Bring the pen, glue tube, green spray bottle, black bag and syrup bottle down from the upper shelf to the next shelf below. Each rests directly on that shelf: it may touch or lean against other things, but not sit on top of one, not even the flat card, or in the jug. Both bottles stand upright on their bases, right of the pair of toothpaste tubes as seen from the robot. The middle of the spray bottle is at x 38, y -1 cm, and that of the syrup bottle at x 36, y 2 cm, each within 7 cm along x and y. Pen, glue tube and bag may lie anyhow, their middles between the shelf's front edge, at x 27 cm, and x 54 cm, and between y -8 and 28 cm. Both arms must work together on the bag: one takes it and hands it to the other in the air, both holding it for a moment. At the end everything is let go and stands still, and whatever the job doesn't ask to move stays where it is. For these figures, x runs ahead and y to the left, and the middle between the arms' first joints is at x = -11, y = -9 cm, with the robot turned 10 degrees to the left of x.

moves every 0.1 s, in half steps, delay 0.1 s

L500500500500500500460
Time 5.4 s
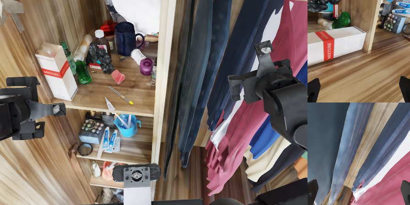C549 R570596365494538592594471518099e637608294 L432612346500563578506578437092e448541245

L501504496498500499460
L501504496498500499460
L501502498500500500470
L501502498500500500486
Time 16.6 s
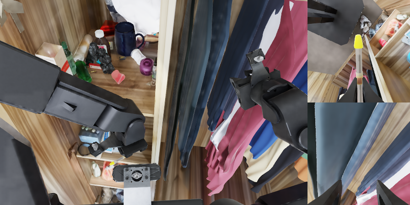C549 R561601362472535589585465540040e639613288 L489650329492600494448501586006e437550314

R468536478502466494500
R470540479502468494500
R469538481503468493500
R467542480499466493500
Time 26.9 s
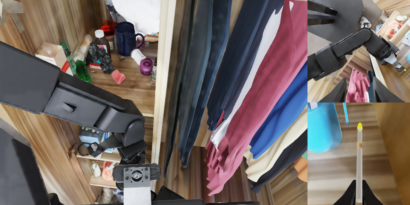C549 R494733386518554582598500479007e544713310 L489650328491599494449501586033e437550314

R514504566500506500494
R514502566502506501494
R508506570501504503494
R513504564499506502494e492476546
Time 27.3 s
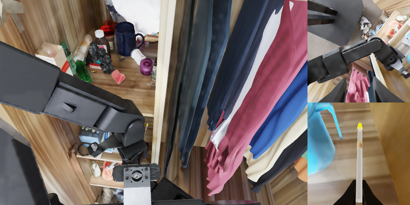C549 R498736398521554582597499476007e543710315 L489650328491599494449501586033e437550314

R513508555e495476545
R510504551
R510514539500502500494
R511512532
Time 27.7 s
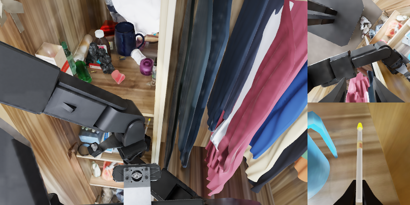C549 R501740406523554581597499474007e542707320 L489650328491599494449501586033e437550314

R497500523
R491496518e492484525
R489500517e494484526
R494496519
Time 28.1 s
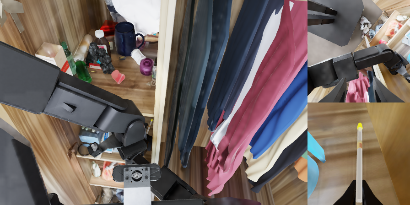C549 R502742409523555581596500473007e542706322 L489650328491599494449501586033e437550314

R500502517
R499506513
R498504514
R495498513
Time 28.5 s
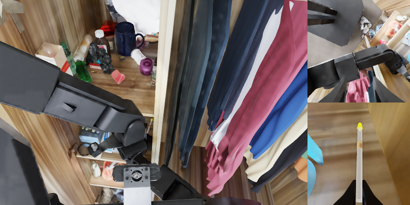C549 R503745410523553581596498474007e542705323 L489650328491599494449501586033e437550314

R492494510499502504520e494486519
R489494506499502504520e495488517
R491492507501498498515
R496496505
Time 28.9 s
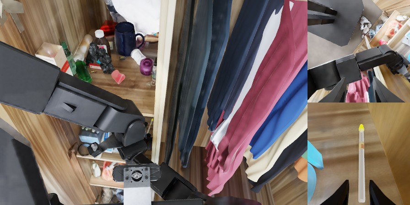C549 R502745411523555580596499472025e542705325 L489650328491599494449501586033e437550314

R496494505
R496494505
R496494505
R496494505
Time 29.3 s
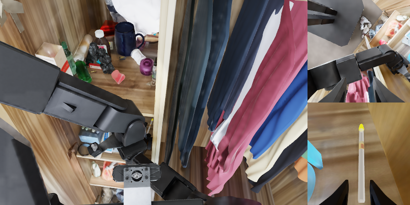C549 R502745411523554581596499473025e542704325 L489650328491599494449501586033e437550314

R495496502
R496498499
R496500499
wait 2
R496486490
R492472482
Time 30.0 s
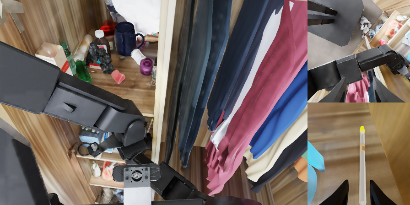C549 R501744410524556579596499472025e542704326 L489650328491599494449501586033e437550314

R483452461504496501500
R483450441504496501500
R486466432506494500500
R491490425503492499500
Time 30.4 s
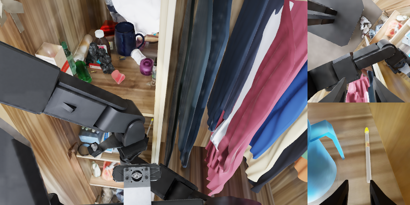C549 R495734400521555581597501474025e543705324 L489650328491599494449501586033e437550314

R493500426501494498500
R491494432503494499500
R487494430501494498500
R489496431501492498500
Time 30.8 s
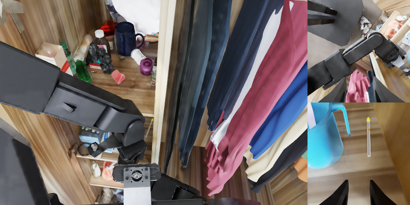C549 R492732388519555581597501476025e544707321 L489650328491599494449501586033e437550314

R492498430501492498500e511522461
R495498427501494498500e509526452
R491512421494496500500
R486488432501494498500
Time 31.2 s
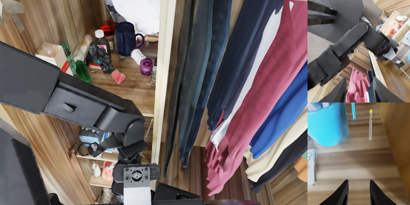C549 R489731374517555582598500480025e544710315 L489650328491599494449501586033e437550314

R483480435502494501500e495530433
R486484432499496502500e490540401
R492472423489500506500
R487428441496498505500
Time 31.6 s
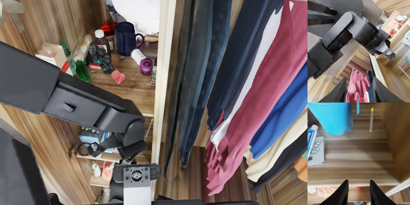C549 R485726361514554583599496486025e542715303 L489650328491599494449501586033e437550314

R496416468501502509500e464518412
R500426478499504508500e460512422
R510466480495506507500
R509488495500504506500
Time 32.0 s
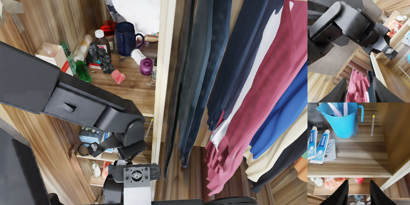C549 R483711356512554583599499486025e536717290 L489650328491599494449501586033e437550314

R511502500
R511502500
R511504500
R511502500
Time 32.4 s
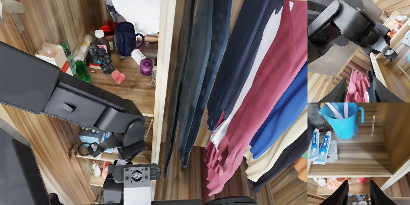C549 R483711356512554583599500486025e535717289 L489650328491599494449501586033e437550314

R509502499
R505502498
R503502499
R503502499
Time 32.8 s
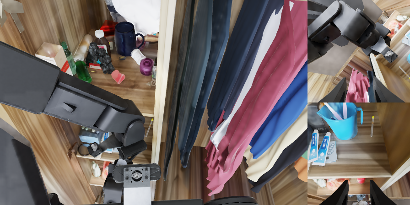C549 R484711356512554583599500485025e536718289 L489650328491599494449501586033e437550313

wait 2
L501500509500492500500e502500501
L498496532500472500500e509498499
L497492561500448500500e519494497
L488486594506426502500e528492494
L478478614507412503500e537492493
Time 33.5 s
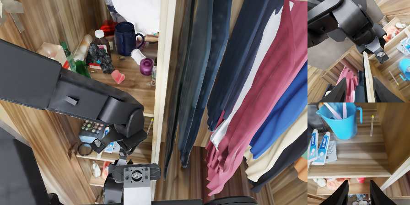C549 R484711356512554583599500485025e536718289 L487648340494599490418501557033e441549313

L468470623510406502500e540492492
L456460627512402503500e542492491
L449454617512406503500e542494493
L447450604513414501500e539496494
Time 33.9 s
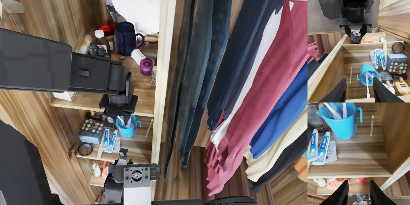C549 R484711356512554583599500485025e536718289 L478640361499600492400498491033e447547311

L451450584512428498500e533496494
L459458563511446500500e526498495
L473472541508468501500e518500499
L488490519504488501500e511500500
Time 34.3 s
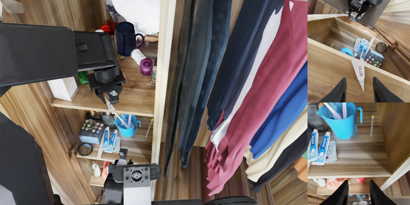C549 R484711356512554583599500485025e536718289 L472633371501600498408500460033e451547310

L496500505
hold
hold
hold
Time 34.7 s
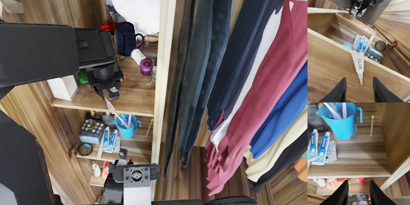C549 R484711356513554583599500485025e536718289 L472633372501600498409500459033e452547310

hold
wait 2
L501518503e499506513
L502560505500496500500e498518536
L503598499496494499500e497532557
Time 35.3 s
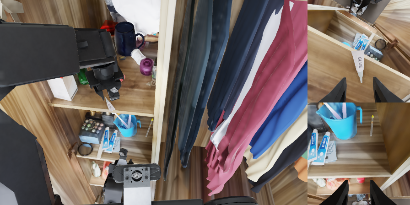C549 R484711356513554583599500485025e536718289 L472638375502600503410503456033e452549313

L499596491491496501500e496534559
L496554483488500502500e498518532
L500516489
L498506495
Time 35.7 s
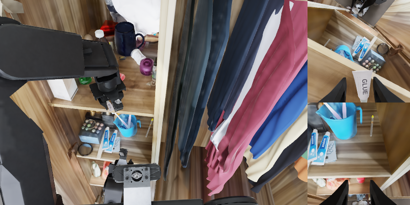C549 R484711356513554583599500485025e536718289 L472647374502600498411501455033e452552319

L498506495
L498506495
L498506495
L498506495
L498504495
L498504495
L498502495
L499504497
L499502497
L499502497
hold
L499502497
hold
L499502497
hold
L499502497500500500467
L501502498500500500467
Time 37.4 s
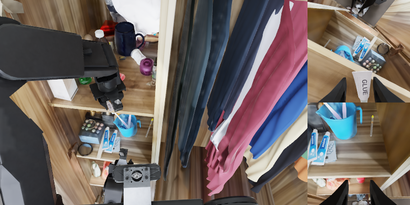C549 R484711356513554583599500485025e536718289 L471648373501600498411500455018e452551318

L504502500501500498482
L505500504501500498494
L502506501
L504506501498500499492
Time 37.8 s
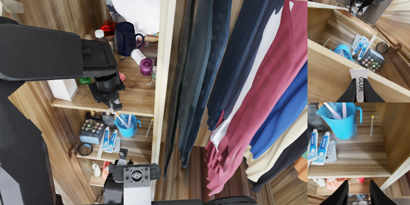C549 R484711356513554583599500485025e536718289 L472646373501600499411501455008e452551318

L504508501498500499492
L504506501499500497492
L502462490
L501416477
L503422493506500500493e475476455
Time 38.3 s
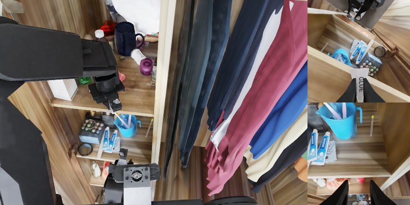C549 R484711356513554583599500485025e536718289 L470641368499600493411496455008e451550315

L509446514514500497492e474486474
L513486516507502492492
L509488516506500496492
L507484516506500496492
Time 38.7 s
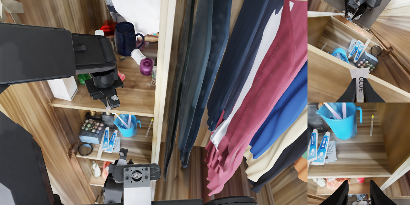C549 R484711356513554583599500485025e536718289 L471638368499600495410497456008e449548312

L507484516506500496492
L506486513505500498492
L503488508
L502492505
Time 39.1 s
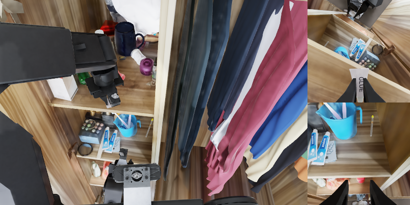C549 R484711356513554583599500485025e536718289 L471637369500600496411499455008e449548312

L501496503
L501496503
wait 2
L502498501e499498497
L506500502503508499493e498500499
L513502505503518497493e496500499
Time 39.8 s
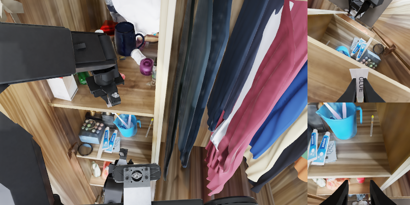C549 R484711356513554583599500485025e536718289 L472637370501600498409500458008e449548312

L520508499501526496492e495500502
L527512496501534496493e496502505
L531518487498544495492e495504507
L535522477495552496492e493504508
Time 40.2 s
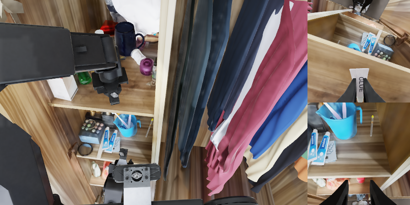C549 R484711356513554583599500485025e536718289 L478636372505600503402505483008e448548312

L534526468494556498492e491506511
L538530459491564501492e492508514
L532532448488570504492e491508516
L527532438485574505492e491510516
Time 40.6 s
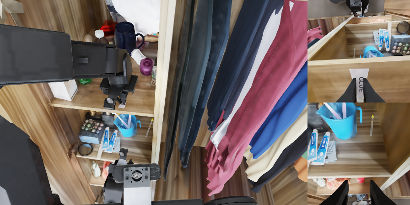C549 R484711356513554583599500485025e536718289 L486639366504600498407504538008e446548313

L515532431483578510492e490508515
L505532424481582514492e490510515
L492530423482582519492e490510515
L475526428482582523492e488510514
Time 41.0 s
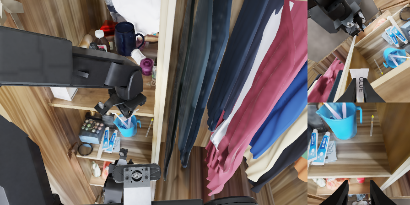C549 R484711356513554583599500485025e536718289 L486642355489599492440500580008e444549315

L466522435483582527492e490510515
L458520444485580531492e490510515
L453516455487578532492e491510516
L449510466488574534492e490510513
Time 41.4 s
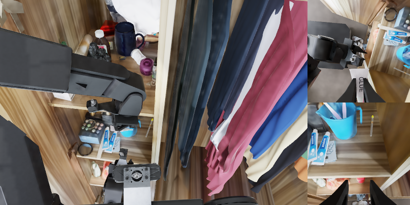C549 R484711356513554583599500485025e536718289 L476643346459591502505500600008e442551316

L450506480493568534492e490510513
L455504488494564532492e492510514
L459500494496558531492e493508512
L467498502500550528492e493508512
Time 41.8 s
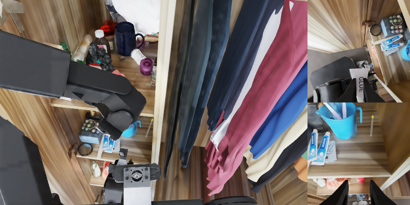C549 R484711356513554583599500485025e536718289 L467641347444579526548506587008e440552318

L475498503498542525492e496508511
L481500503498534521492e496508511
L488502502498524514492e496506509
L493506497497514507492e497506507
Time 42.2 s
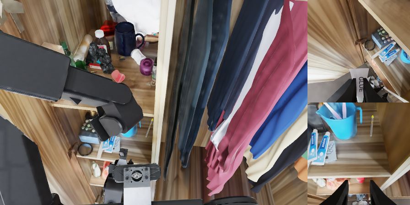C549 R484711356513554583599500485025e536718289 L464639349441570539565512575008e440552318

L496508494497506503493e498504506
L497510492
L499510493
L499508493
L499508493
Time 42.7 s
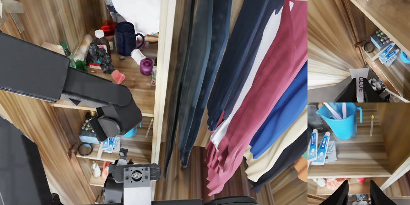C549 R484711356513554583599500485025e536718289 L464639349441570540566513574008e439552318

L498506495
L500504496
hold
hold
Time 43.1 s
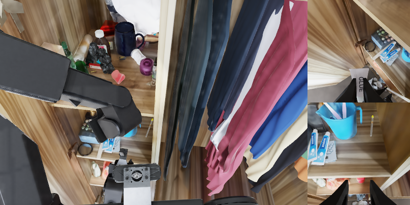C549 R484711356513554583599500485025e536718289 L463640348441570540566514574008e439553319

hold
R498488495504496500515
R497476490510492502515
R497456481516484502508
R491444473520478504500e528506490
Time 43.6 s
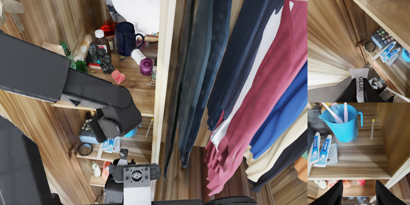C549 R484705355507547588600501492039e539718289 L463640348441570540566514574008e439553319

R490428470525474508500e531504493
R492430462522474509500
R493426463526472506500
R492424467527472507500
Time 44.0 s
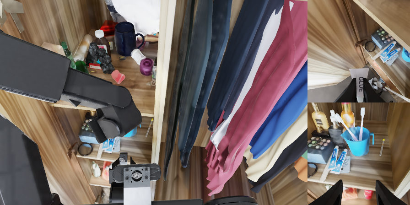C549 R482692348489531594599505510039e546718291 L463640348441570540566514574008e439553319

R491420468529472509500
R490418470527472507500
R491420468527472507500
R491418468527472509500
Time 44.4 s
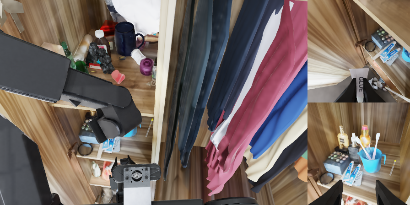C549 R480676342470512595595505529039e552717298 L463640348441570540566514574008e439553319

R491420468527472507500
R491420468527472507500
R492422467528472505500e514474572
R494420465527472507500e511468575
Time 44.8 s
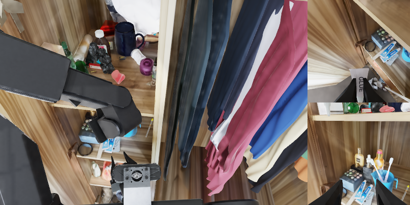C549 R479663337455495589589502545039e554714307 L463640348441570540566514574008e439553319

R484418474527472507500
R479418483527472507500
R470438510520482504500
R467460528510492502500
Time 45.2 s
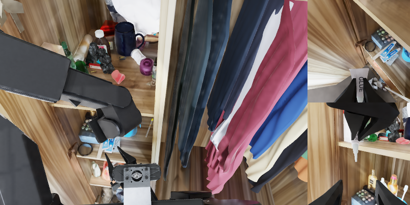C549 R475649335441480578580496560039e554707321 L463640348441570540566514574008e439553319

R468476532
R467478528504500501500
R477486514
R481490514e485480526
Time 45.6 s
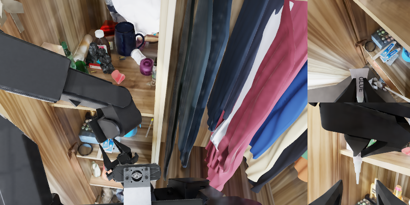C549 R471646340440478577580495560039e552702330 L463640348441570540566514574008e439553319

R479492515e484480528
R475488514
R477492510
R478492511
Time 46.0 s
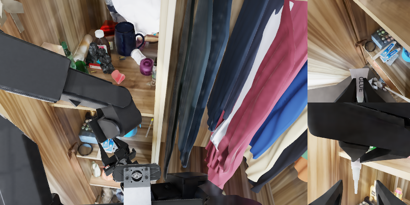C549 R469645342440479577579495560039e551699333 L463640348441570540566514574008e439553319

R482488512
R482488512
R483492510
R487492506501498503461
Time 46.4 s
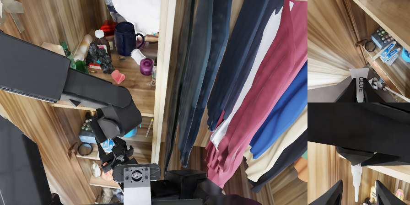C549 R468645345440478577579495560039e550698334 L463640348441570540566514574008e439553319

R488492502502498501461
R491494501502500501476
R495494502502502501486
R495496502500500500486
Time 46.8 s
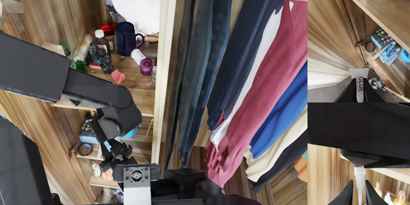C549 R467644344439478576579495561014e550698335 L464640348441570540566513574008e439553319

R495494502499500502487
R495494502
R497496503
R497496503
